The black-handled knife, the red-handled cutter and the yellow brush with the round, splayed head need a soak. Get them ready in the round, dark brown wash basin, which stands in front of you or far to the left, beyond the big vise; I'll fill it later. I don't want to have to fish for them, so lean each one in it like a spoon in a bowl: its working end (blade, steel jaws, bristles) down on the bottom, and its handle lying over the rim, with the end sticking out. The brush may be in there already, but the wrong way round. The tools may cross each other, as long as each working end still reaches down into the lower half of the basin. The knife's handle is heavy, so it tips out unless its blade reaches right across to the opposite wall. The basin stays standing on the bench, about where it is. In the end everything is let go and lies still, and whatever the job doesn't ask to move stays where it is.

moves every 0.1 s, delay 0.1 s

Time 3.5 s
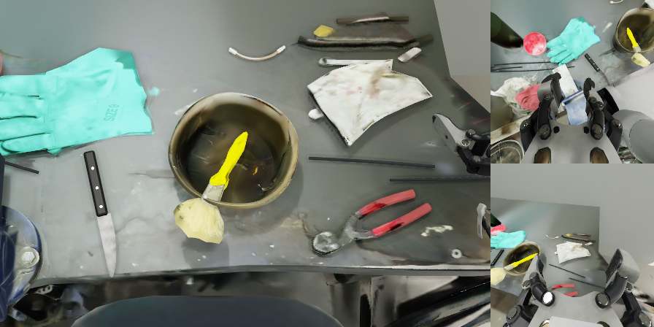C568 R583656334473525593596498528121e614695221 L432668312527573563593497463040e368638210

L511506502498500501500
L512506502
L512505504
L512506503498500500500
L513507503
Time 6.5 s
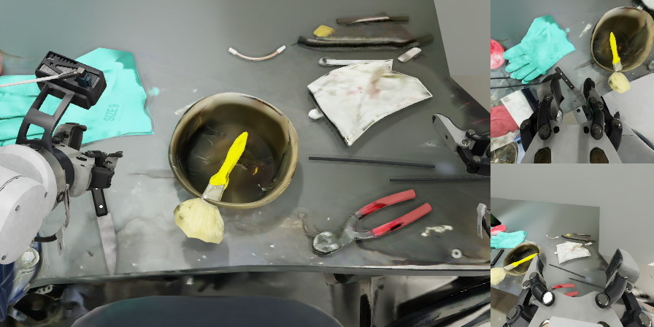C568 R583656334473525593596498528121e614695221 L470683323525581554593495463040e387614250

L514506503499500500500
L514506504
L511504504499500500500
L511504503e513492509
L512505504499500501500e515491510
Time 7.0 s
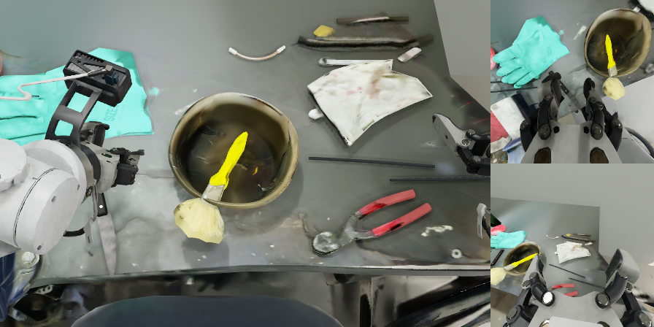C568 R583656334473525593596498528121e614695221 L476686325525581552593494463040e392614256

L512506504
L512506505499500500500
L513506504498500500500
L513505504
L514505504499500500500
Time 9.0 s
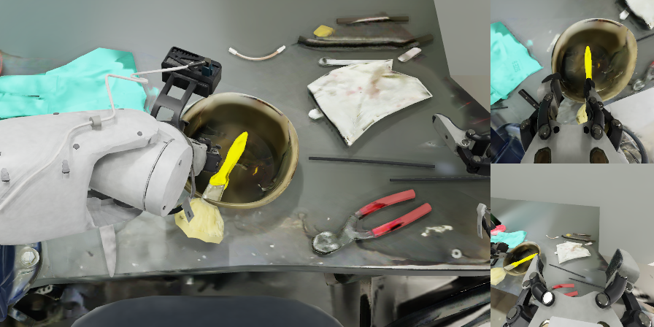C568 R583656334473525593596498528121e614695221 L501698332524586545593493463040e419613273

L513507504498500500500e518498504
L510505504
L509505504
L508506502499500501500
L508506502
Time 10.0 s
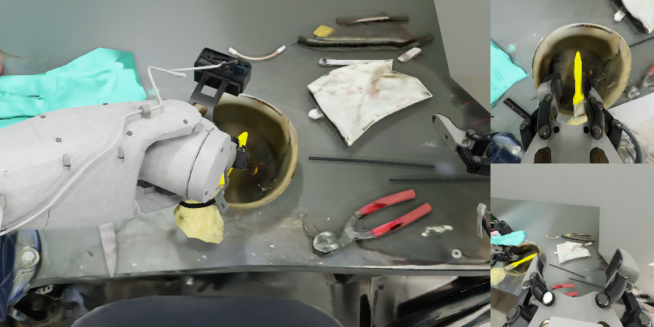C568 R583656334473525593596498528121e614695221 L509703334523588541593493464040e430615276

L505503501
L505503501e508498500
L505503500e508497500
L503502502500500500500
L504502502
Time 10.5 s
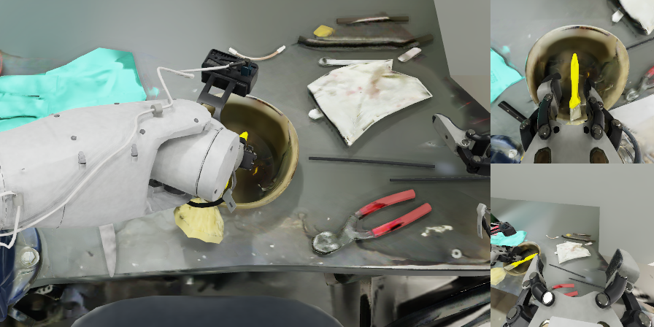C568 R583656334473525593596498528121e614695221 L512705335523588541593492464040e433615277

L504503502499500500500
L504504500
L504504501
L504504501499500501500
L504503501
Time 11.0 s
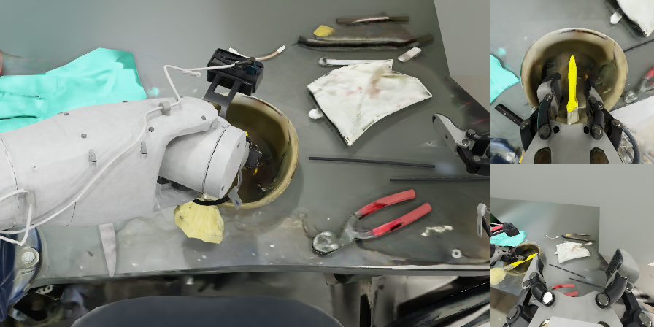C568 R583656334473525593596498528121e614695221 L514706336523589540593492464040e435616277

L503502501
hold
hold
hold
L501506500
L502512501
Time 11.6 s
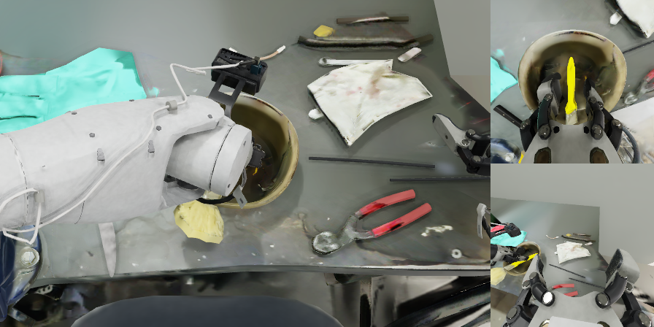C568 R583656334473525593596498528121e614695221 L515707336522589539593493464040e437617278

L501511501
L502510502
L503511504
L502512502
L500510501
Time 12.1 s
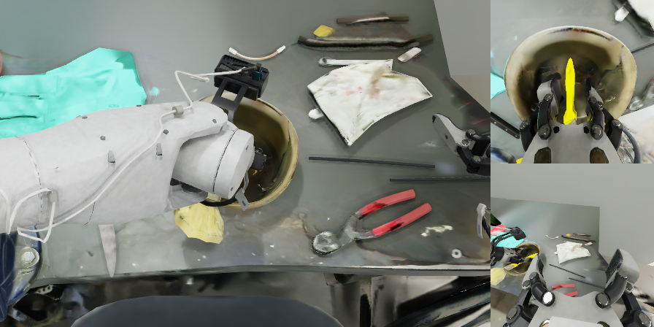C568 R583656334473525593596498528121e614695221 L516713337523589539593492464040e439620279

L500507500500501499493
L500505500500501499493
L499502501500500500463
L500501501501500500466
L500500501501500500479
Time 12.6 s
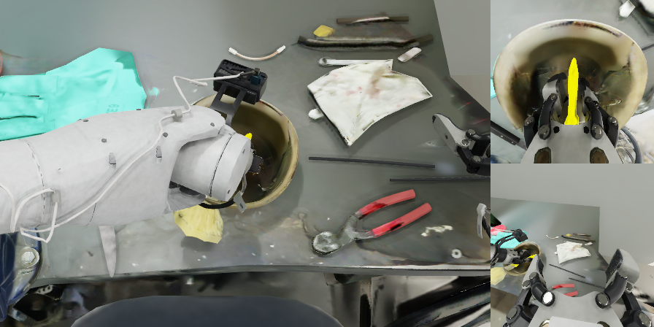C568 R583656334473525593596498528121e614695221 L516715337524589539593492463021e439622279

L499500499500500500480
L499500499500500500480
L500494500
L500488501
L501488502
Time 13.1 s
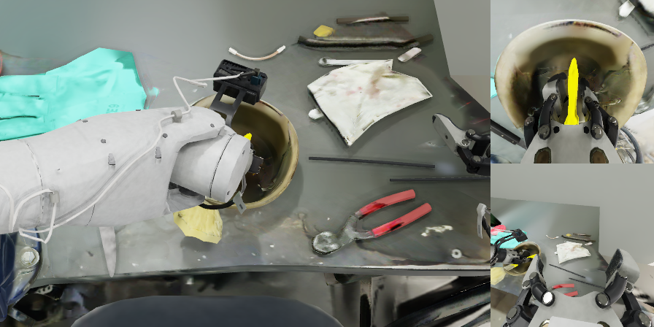C568 R583656334473525593596498528121e614695221 L516714337523589539593492463021e438622279

L501488503
L501487503
L501484506
L501483506
L501483505
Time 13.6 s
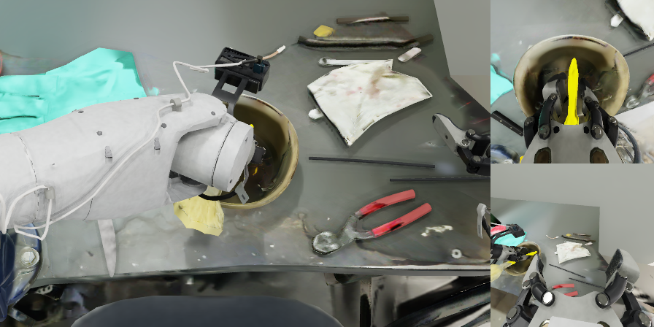C568 R583656334473525593596498528121e614695221 L516708338523589539593492463021e438618278

L501489503
L502490505
L502488507
L503485509
L503485509
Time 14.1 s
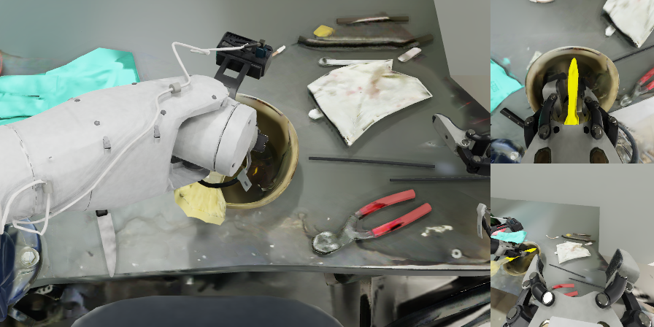C568 R583656334473525593596498528121e614695221 L516703340523589539593492463021e439616277

L502488507
L501493504
L501497501
hold
hold
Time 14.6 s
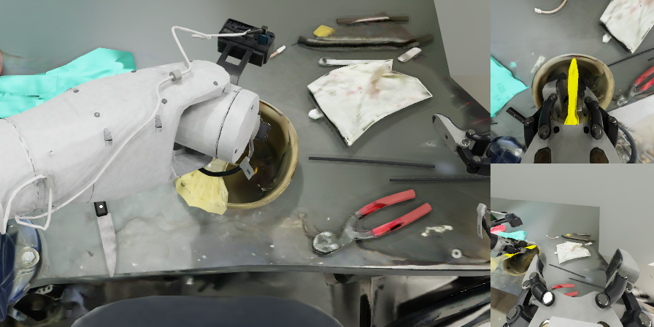C568 R583656334473525593596498528121e614695221 L516699342523589539593492463021e440615277

hold
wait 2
L501496503503497499490
L501492506506494497490
L501491507507493496490
L501491509508492496490
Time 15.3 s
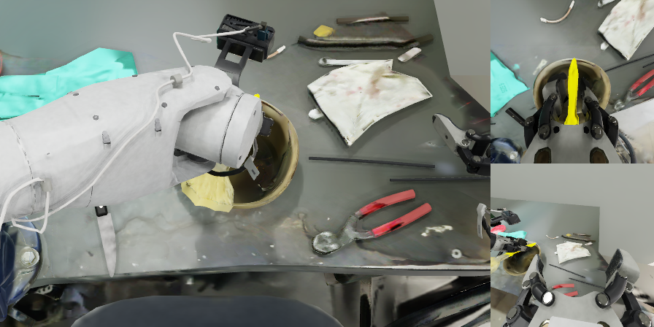C568 R583656334473525593596498528121e614695221 L517697345523585547594492468021e439615277

L501492509508492496490
L501496504505496497490
L501497505505496498490
L500495510507494498490e506497499
L502494510507493497490e509495498
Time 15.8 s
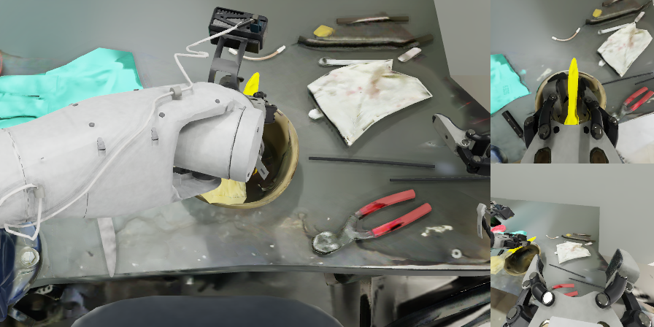C568 R583656334473525593596498528121e614695221 L518692349522577560597490478021e437616277

L500494508506495499490
L500495508506495500490
L500494511508494499490
L502495511508494498490e512499499
L501497508506495499490e513494497
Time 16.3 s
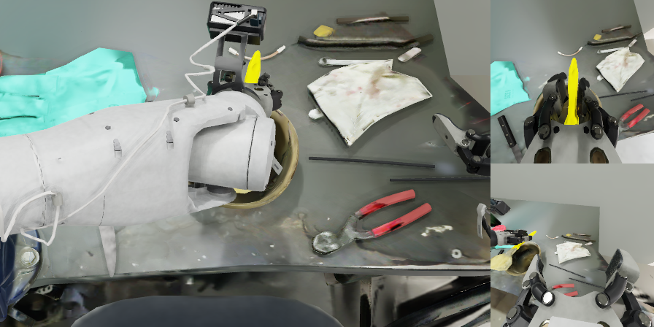C568 R583656334473525593596498528121e614695221 L518689355517567572599489487021e441617277

L500496507506496501490
L499497507505496500490
L500499505504497500490e512495497
L500499504503497500490e514490495
L498496506504497501490
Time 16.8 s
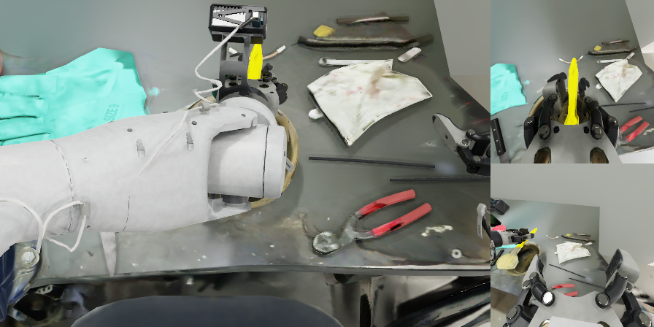C568 R583656334473525593596498528121e614695221 L519687358513560579599489493021e446615277

L498497507504497500490
L499499505503497500490e512496496
L500500503503497500490e514493495
L499496506505497501490
L498499506505496501490
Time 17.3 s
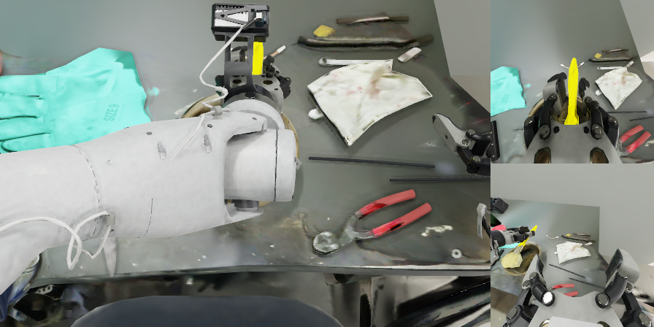C568 R583656334473525593596498528121e614695221 L519685360509555583599489497021e452613275

L499501505505496501490
L500502504505496501490e515501497
L500501505505496501490e516500496
L500498506506497501490
L498500504503498500490
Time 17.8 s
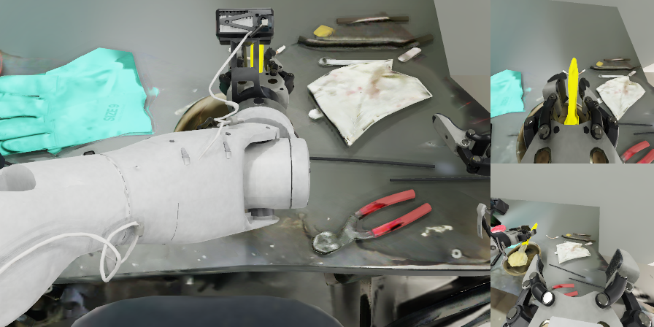C568 R583656334473525593596498528121e614695221 L519685363502546589599490503021e457615274

L498503500
L498501500
L498501500
hold
L499505498504499501490
L499510496508499501490
L501517493508501501490
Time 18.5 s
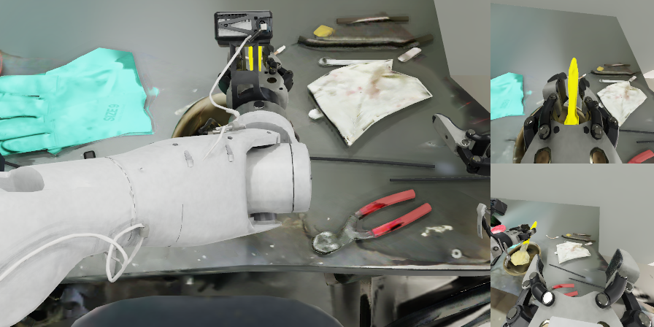C568 R583656334473525593596498528121e614695221 L519685363500540592599490504021e458617275

L501518493507501500490
L500512495504500500490
L500512496504500500490
L500512496507500500490
L500513495505500501490
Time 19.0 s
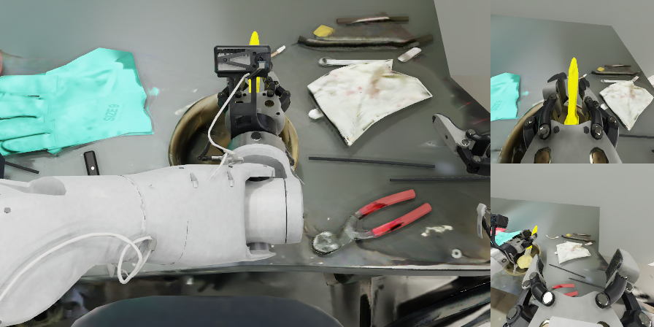C568 R583656334473525593596498528121e614695221 L519690361500528596599490503021e460624277

L501510497
L500507500502500500490
L500506500
L500505499
L501501500500500500520
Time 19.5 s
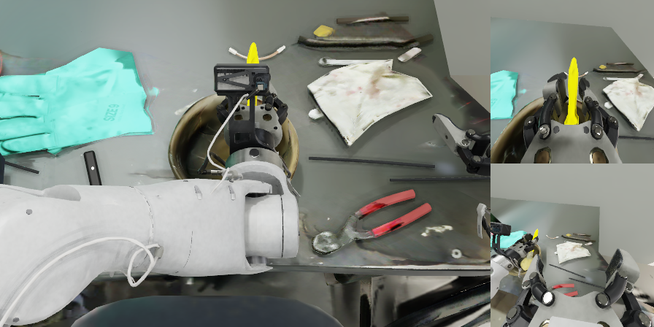C568 R583656334473525593596498528121e614695221 L519695360500524597600491502021e461629277

L501501500500500500520
L500501500500500500516
hold
hold
hold
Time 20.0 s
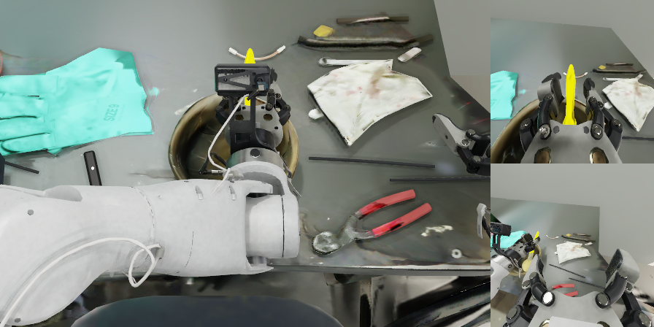C568 R583656334473525593596498528121e614695221 L519695360500524597600491502039e462629277

hold
L500495499
L500489499
L501487500
L501485499
L500485497
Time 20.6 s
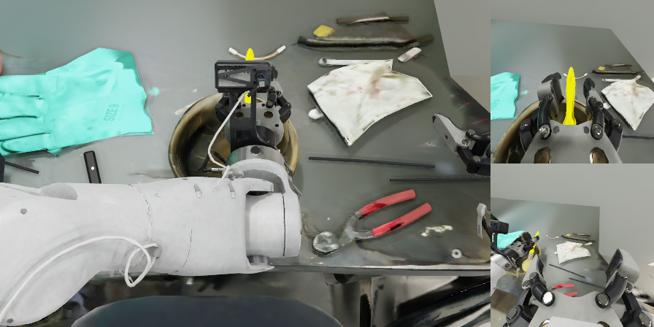C568 R583656334473525593596498528121e614695221 L519692360500524597600491502039e461626277

L501483496
L501482496
L501482497
L501485498
L501486497
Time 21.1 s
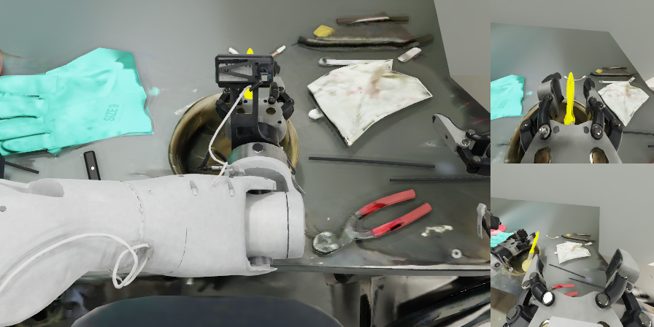C568 R583656334473525593596498528121e614695221 L519685358500525597600491502039e459621276

L501485496e501484494
L501482496e502482493
L501481496
L501483496
L501489498
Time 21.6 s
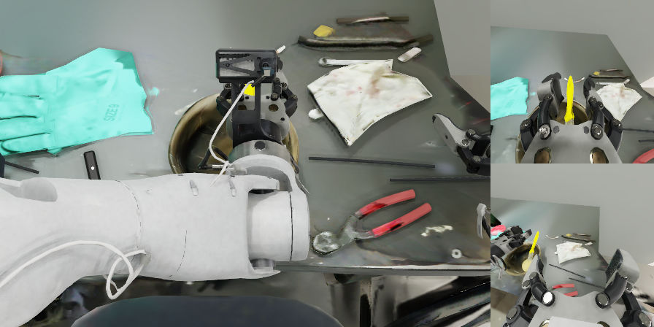C568 R583656334473525593596498528121e614695221 L519678356500525597600491502039e459615274

L501494499
L501498499
L501497500
L501497500
L501497500
hold
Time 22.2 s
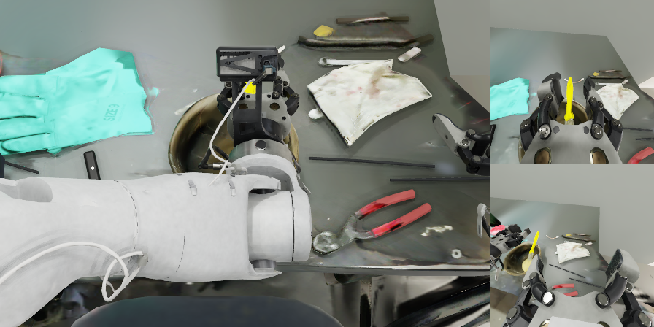C568 R583656334473525593596498528121e614695221 L519677355500524597600491502039e458614274

hold
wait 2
L495500497495499498506
L490499495491498497506
L488498494491498497500
L489501492491498498500e494481492
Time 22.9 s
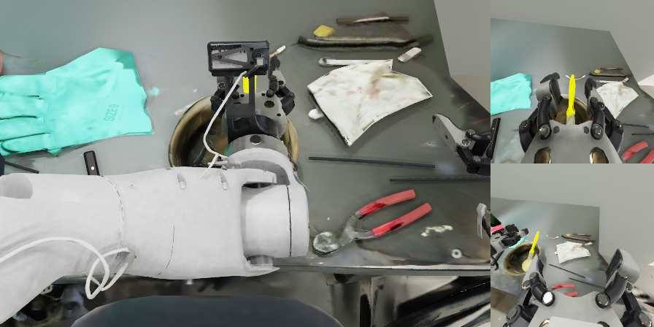C568 R583656334473525593596498528121e614695221 L516677354499532595599488505044e455611273

L489503491491498498500e497479490
L489499493492499498500
L487502494492499498500
L488503493493498498500
L489505492493499499500e498485490
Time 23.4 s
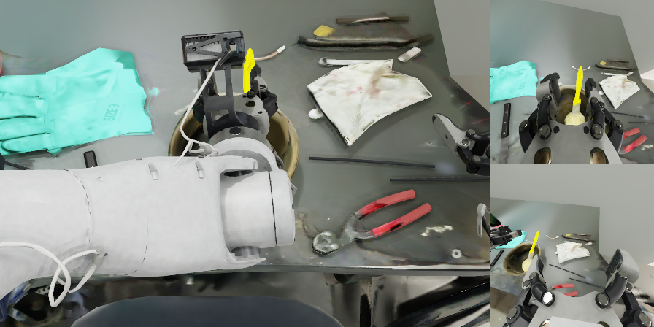C568 R583656334473525593596498528121e614695221 L510678350498547588598486510045e451604270

L489505492493499499500e500482488
L487502494494499499500
L488504493493499499500
L488505493493499499500e496489492
L489505493494499499500e498488490
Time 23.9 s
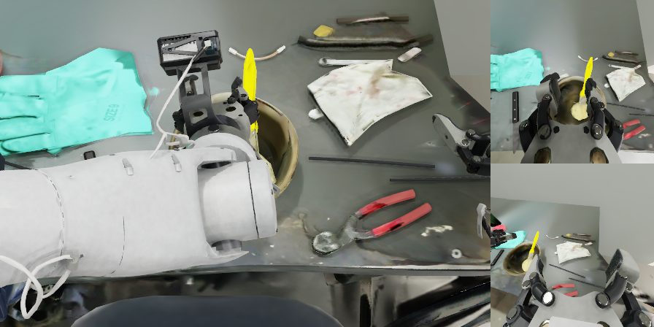C568 R583656334473525593596498528121e614695221 L505681345498559581598485514045e447598267

L487504494495499499500
L487505493493499499500
L489505494494499499500
L490504495495499499500e500491492
L489507493494499499500e501490491
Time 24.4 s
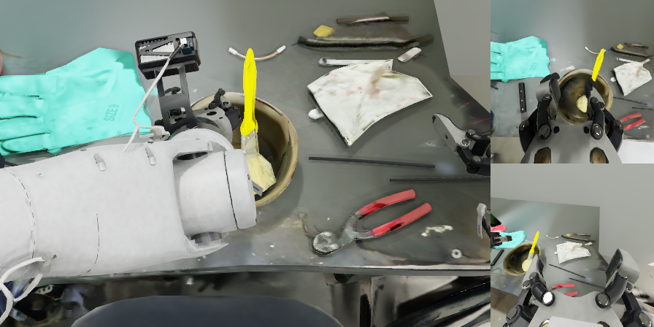C568 R583656334473525593596498528121e614695221 L499684342498568574597484518045e444594264

L488505494495499500500
L488506493494499500500
L488506493494499500500
L488506494494499499500
L488507494494500499500e498494494
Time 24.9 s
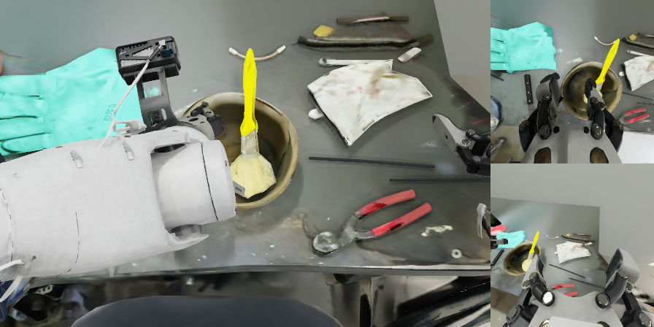C568 R583656334473525593596498528121e614695221 L494687338498575566597485521045e442592262

L488507494494500500500e500493493
L487506494494499500500
L488507493494499500500
L487507493494499500500
L488507493494499500500
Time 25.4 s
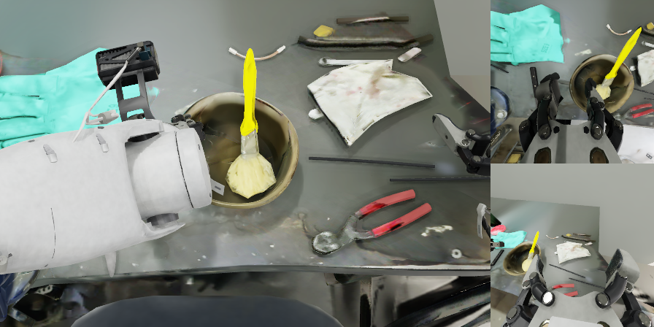C568 R583656334473525593596498528121e614695221 L488690334498582557596486523045e439590260

L492504496496499500500e502496495
L493505496496500500500e503495495
L490506495495500500500
L488508494494499499500
L488508493494499499500
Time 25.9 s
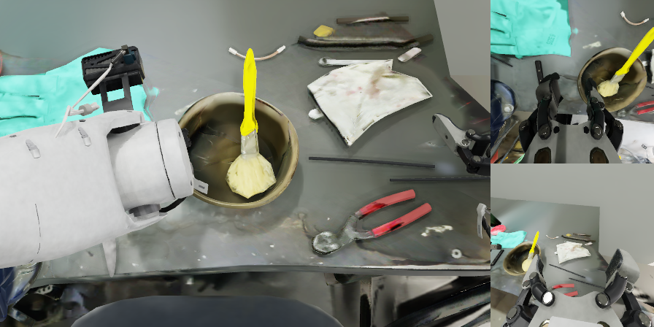C568 R583656334473525593596498528121e614695221 L484693331498587549596488525045e438589259

L488509493494500500500
L488509493493500500500e500499499
L493506496496499500500e504498498
L493504498497500500500
L491507494495500500500
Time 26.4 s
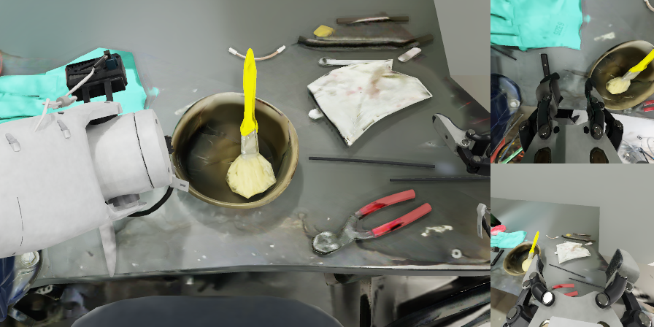C568 R583656334473525593596498528121e614695221 L479697328499592540596490526045e436589259

L488508494494499500500
L489509494493500500500
L489509494493500500500
L489508494494499500500
L490509495494499500500
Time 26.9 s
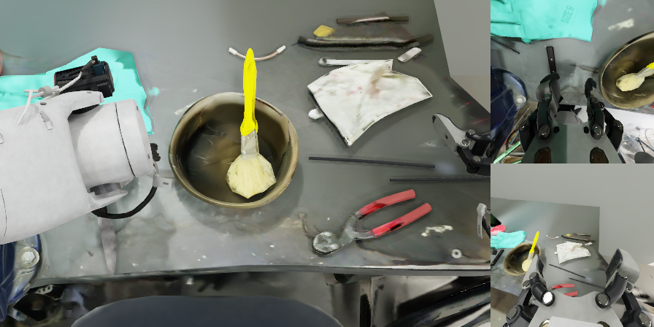C568 R583656334473525593596498528121e614695221 L474701324499596529596493527045e434590260

L490509495494500500500
L490509495494500500500e502502502
L491508495494500500500e503502502
L492507496495500500500
L493507497496500500500
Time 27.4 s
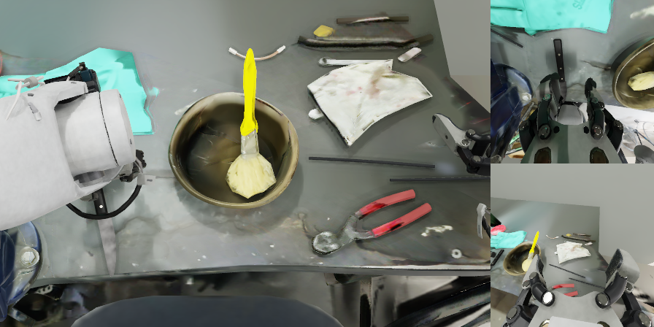C568 R583656334473525593596498528121e614695221 L470704321499598519596495528045e433591261

L494507497496500500500
L496505498497500500500
L496504499497500500500
L496505498496500500500
L496505498497500500500
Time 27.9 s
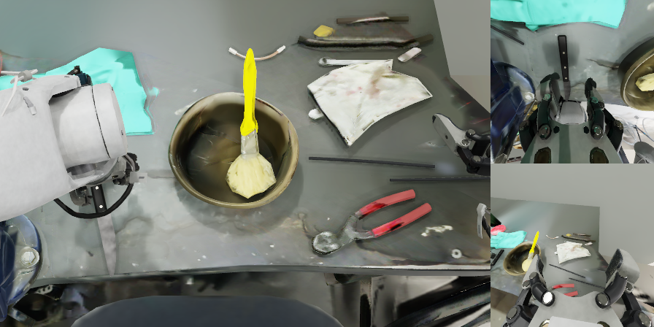C568 R583656334473525593596498528121e614695221 L468707320499599512596497528045e433593263

L497505498497500500500
L497505498497500500500
L496505499497500500500
L497505498
L497505498497500500500
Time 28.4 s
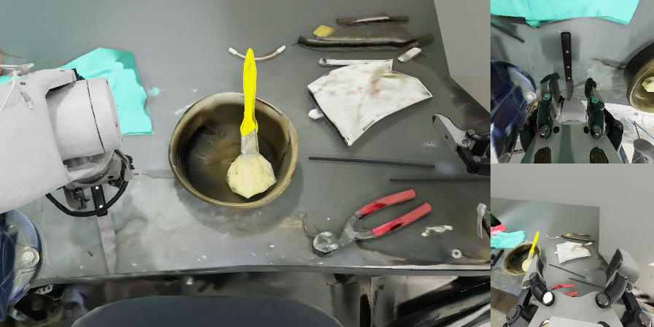C568 R583656334473525593596498528121e614695221 L466709319499600507596499528045e433594264

L497505498497500500500
L496505499497500500500
L497504498497501500500
L497504498497501500500
L497505498
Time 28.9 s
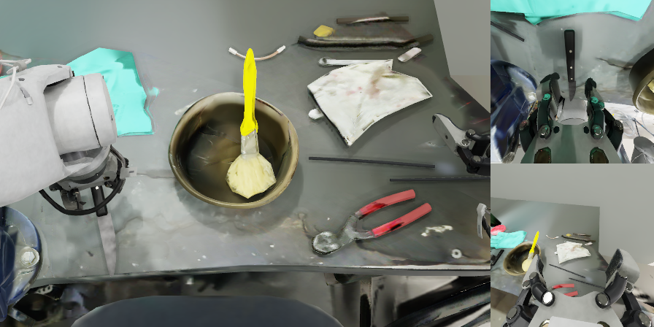C568 R583656334473525593596498528121e614695221 L465711318500600502596500528045e433596265

L497504499498500500500
L499502500
hold
hold
hold
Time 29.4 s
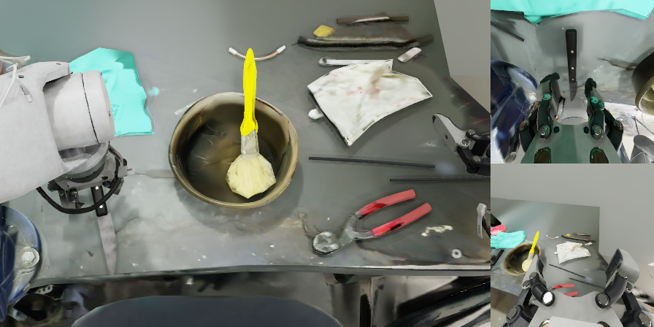C568 R583656334473525593596498528121e614695221 L464711318500600500596500528045e433597266

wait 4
L500506500
L500512500
L500511499
L501510500500499500500
L501512501
L500512499500499500494
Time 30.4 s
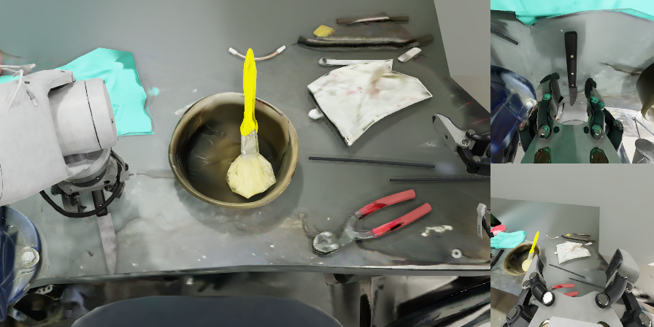C568 R583656334473525593596498528121e614695221 L464716318500600500596500528045e433599268

L500511499500500500494
L500507499500500500489
L500505500500500500492
L500503500500500500463
L501503498500500500466
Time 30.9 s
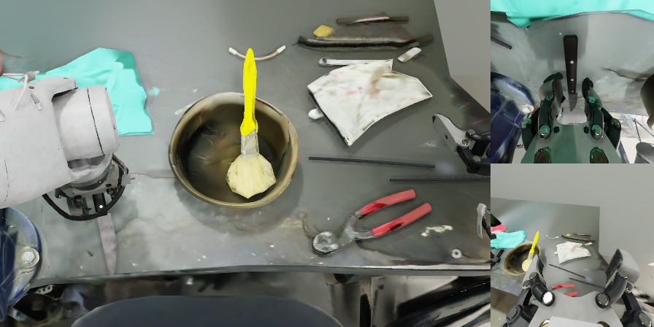C568 R583656334473525593596498528121e614695221 L464720318499600501596500528027e433602269

L501502497499500500480
L501500498500500500484
L500500498500500500484
L500500498499500500484
L501494499
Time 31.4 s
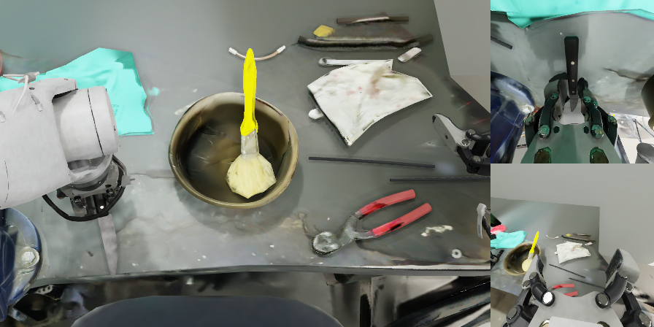C568 R583656334473525593596498528121e614695221 L464720318499600500596501528016e434601269

L501488500
L501489501
L502489501
L503487501
L504485503
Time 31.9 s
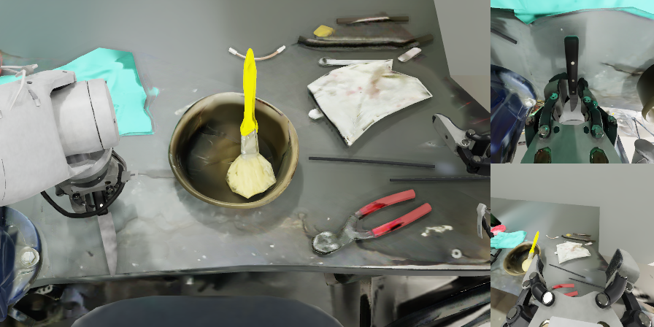C568 R583656334473525593596498528121e614695221 L465715317499600499596501528016e434599268

L504485504
L504484503
L503489502
L504490503
L506489504
